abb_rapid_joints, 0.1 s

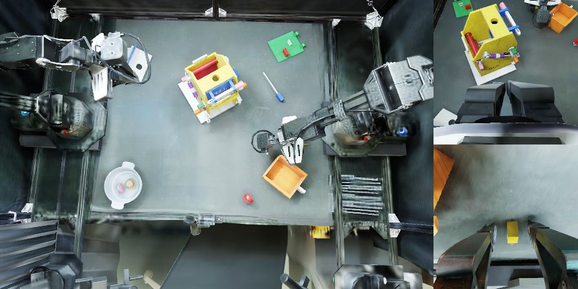R joints 14 3 50 4 53 9, -58 -292 13, 2 -31 -95, 100 7 0, 32. L joints 7 -41 27 1 62 -2, 39 197 327, 8 -65 -76, -99 -13 1, 0. Camera -267 -11 1064, 19 0 -98, 2 -100 1
T_ROB_R: MoveAbsJ [14.1,3.2,49.7,3.9,53.3,8.5], vmax, fine, tool0;
T_ROB_R: g_MoveTo 31.6;
T_ROB_L: MoveAbsJ [6.6,-41.4,27.3,1.3,62.0,-2.2], vmax, fine, tool0;
T_ROB_L: g_MoveTo 0.0;

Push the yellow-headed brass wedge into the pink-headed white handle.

T_ROB_R: MoveAbsJ [14.1,2.7,49.4,3.8,54.0,8.5], vmax, fine, tool0;
T_ROB_R: g_MoveTo 0.0;
